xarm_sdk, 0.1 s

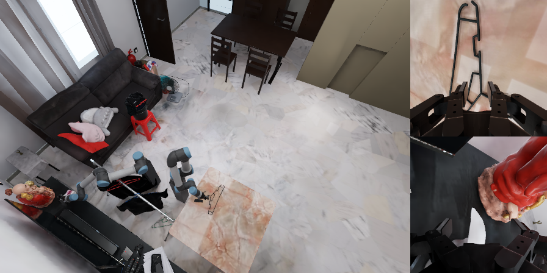R 786 -854 701, 33 -77 -54, -23 -62 75, 85. L 59 668 818, -17 46 -87, 22 -84 -49, 30. Camera 608 923 3115, -47 -23 -85, -44 90 0
right.set_servo_cartesian([786.2, -854.0, 701.3, 126.0, -22.8, 7.6])
right.set_gripper_position(849)
left.set_servo_cartesian([59.3, 668.1, 818.5, -150.6, 2.2, 16.2])
left.set_gripper_position(302)

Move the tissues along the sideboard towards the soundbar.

right.set_servo_cartesian([788.2, -863.8, 689.9, 126.3, -22.5, 7.7])
left.set_servo_cartesian([59.3, 668.1, 818.4, -150.6, 2.1, 16.2])
